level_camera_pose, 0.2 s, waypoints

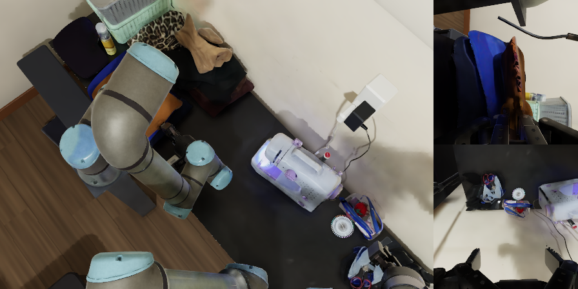R 383 875 16, 37 87 32, -66 1 75, 88. L -191 1293 488, -68 29 68, -20 -96 20, 10. Camera 1397, 0 95 31, 100 0 0
R596719254537587532434501575088 L452823372432529568480404520010

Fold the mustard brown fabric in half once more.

L451816374440553560462415538000
